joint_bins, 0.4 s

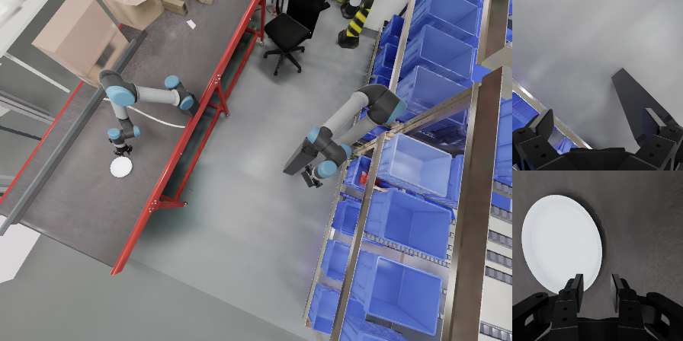R joints -213 -48 109 -178 -87 84, 647 -848 128, 40 -21 -89, -80 40 -45, 28. L joints -204 -116 116 -88 -89 17, 331 602 465, -2 2 -100, -66 -75 0, 85. Camera 607 346 1514, -18 -7 -98, -38 93 0

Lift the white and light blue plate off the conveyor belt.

128 132 124 128 128 127 84 128 128 128 128 128 128 255
